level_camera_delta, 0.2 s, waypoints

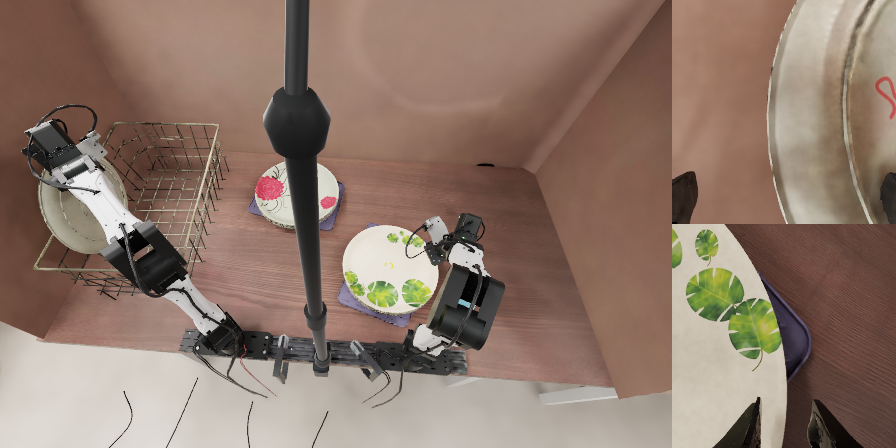R 329 884 487, -6 84 53, 90 -18 40, 20. L -689 605 554, -80 44 42, 37 90 -23, 90. Camera 964, 2 84 54, 100 -2 0

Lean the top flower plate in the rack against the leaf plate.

R500500500500500500499 L502510509501505497501
